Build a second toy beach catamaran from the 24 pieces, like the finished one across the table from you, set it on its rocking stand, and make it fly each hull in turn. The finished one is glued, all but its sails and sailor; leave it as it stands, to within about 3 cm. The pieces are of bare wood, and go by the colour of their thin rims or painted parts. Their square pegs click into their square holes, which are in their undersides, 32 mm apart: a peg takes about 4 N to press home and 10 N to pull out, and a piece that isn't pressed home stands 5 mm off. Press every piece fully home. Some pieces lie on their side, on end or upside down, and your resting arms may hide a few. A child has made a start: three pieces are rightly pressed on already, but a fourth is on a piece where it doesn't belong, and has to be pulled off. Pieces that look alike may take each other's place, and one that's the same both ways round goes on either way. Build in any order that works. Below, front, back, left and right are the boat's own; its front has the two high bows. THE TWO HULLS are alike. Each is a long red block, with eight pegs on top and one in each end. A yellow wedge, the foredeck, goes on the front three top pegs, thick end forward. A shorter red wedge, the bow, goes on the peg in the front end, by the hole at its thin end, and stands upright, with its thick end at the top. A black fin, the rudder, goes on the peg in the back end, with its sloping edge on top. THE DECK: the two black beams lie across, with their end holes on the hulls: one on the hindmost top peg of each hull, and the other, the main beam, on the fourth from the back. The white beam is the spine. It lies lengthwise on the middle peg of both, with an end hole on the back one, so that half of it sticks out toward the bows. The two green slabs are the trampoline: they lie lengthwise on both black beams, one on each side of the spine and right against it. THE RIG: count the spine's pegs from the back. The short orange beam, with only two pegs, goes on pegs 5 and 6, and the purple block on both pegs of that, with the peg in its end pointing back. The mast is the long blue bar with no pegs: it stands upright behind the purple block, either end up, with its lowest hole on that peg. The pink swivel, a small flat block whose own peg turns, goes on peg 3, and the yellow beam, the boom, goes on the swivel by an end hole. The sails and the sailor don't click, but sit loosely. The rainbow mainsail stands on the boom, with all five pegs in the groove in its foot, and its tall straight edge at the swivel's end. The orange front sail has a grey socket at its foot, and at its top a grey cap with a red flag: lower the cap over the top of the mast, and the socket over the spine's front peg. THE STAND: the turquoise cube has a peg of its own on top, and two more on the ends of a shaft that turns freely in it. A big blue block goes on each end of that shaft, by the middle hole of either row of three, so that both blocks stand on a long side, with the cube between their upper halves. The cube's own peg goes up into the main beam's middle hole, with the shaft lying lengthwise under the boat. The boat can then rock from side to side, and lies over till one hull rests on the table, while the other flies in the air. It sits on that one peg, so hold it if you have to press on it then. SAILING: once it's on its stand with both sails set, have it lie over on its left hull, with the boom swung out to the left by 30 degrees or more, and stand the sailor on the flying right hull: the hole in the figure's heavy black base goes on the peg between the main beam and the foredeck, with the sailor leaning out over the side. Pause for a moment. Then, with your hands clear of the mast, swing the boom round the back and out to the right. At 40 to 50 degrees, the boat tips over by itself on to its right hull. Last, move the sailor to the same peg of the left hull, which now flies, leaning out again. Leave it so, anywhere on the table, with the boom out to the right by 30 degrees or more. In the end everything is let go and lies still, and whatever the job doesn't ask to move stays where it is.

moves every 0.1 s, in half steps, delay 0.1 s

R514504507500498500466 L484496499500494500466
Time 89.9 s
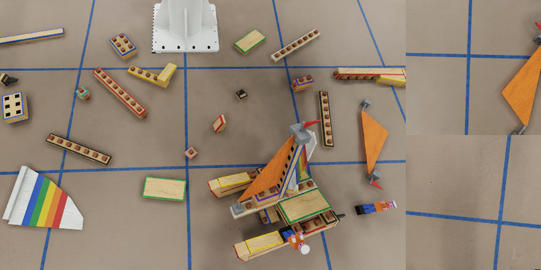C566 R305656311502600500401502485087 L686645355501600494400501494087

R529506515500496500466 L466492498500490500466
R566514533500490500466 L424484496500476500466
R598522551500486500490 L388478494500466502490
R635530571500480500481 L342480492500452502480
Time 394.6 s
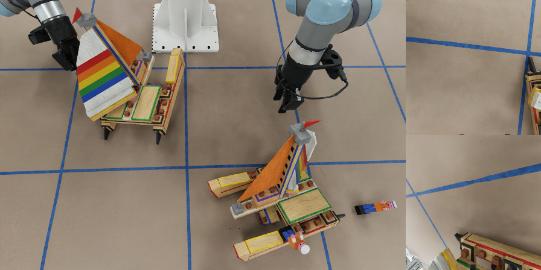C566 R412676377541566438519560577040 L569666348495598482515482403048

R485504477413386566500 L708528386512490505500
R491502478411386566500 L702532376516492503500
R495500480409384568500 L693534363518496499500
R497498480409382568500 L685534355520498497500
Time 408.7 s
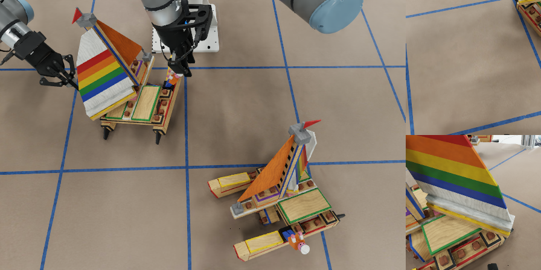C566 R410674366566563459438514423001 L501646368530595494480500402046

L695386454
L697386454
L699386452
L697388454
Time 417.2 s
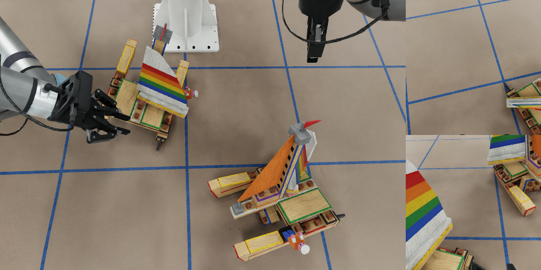C566 R458649322567574506502507400037 L565610352529595494480500402046

R632366496522536541500
R655368532512530541500
R663380570508528546500
R665392602505528552500
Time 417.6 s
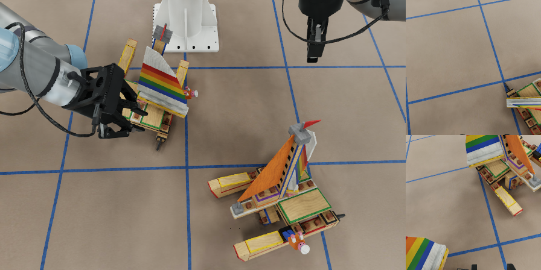C566 R477632323552585504483515403037 L565610352529595494480500402046

R648420625507528560500
R631442641511528567500
R603484647514522575500
R581520650518518581500
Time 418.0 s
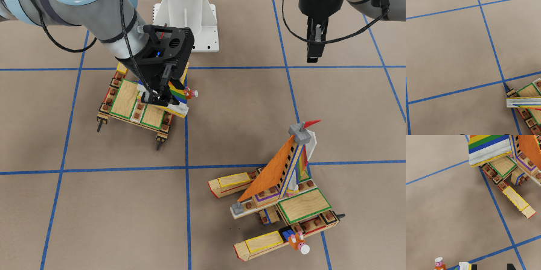C566 R493625336532595502469513406037 L565610352529595494480500402046

R555572649520506587500
R533616646519498593500
R511654633517488593500
R496680622516478589500
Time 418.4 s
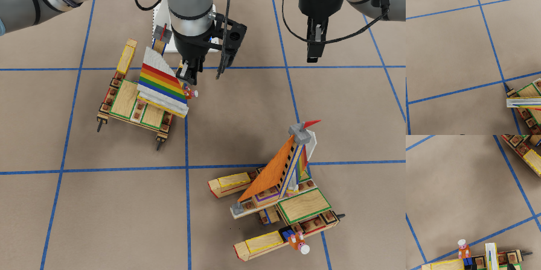C566 R500635353496599510463508408037 L565610352529595494480500402046

R485684601512474581500
R478682585511470571500
R477660567507472558500
R477640553506474546500
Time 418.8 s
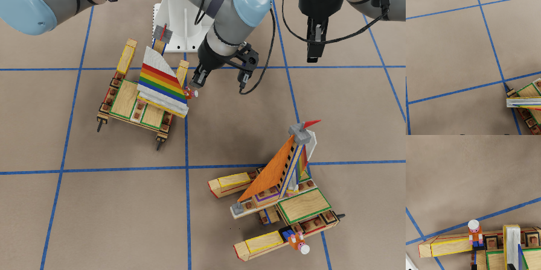C566 R498659366460591512473501404037 L565610352529595494480500402046

R482608537504480534500
R487580527503484524500
R493552516501490516500
R498530510502494510500
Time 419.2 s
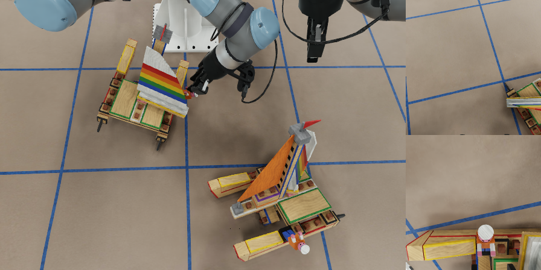C566 R496670369450586511479500402037 L565610352529595494480500402046

R500516504500496506500
R500506502
hold
hold
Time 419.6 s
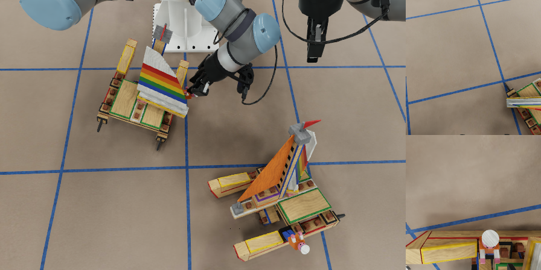C566 R496672370447584510481499402037 L565610352529595494480500402046

hold
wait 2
R498512500
R494526500502500500500
R488546501
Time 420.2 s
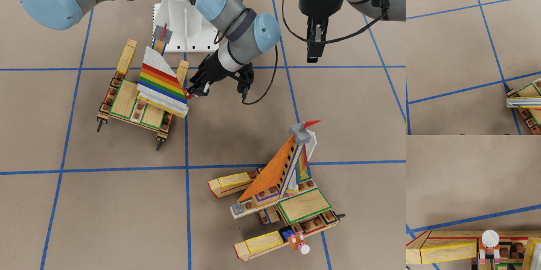C566 R496673370447584510481499402037 L565610352529595494480500402046

R482564503504498500500
R472574505
R466576506
R468564506
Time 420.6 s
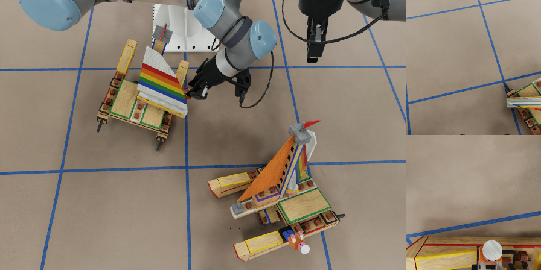C566 R494680370447584510482500402037 L565610352529595494480500402046

R470554505
R478536505
R484524503
R490514502
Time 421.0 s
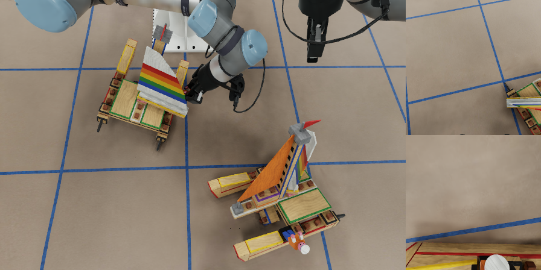C566 R491685371447584510482501402037 L565610352529595494480500402046

R492508502
R496506500
R496504500
hold
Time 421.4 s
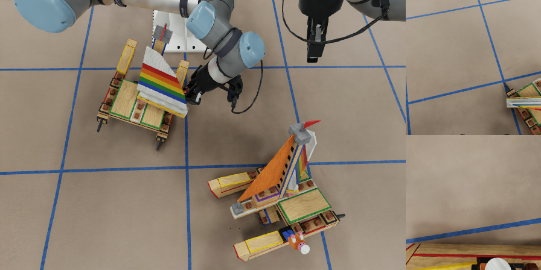C566 R491686371447584510482501402037 L565610352529595494480500402046

hold
hold
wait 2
R500498500500500500464
R500500500500500500464
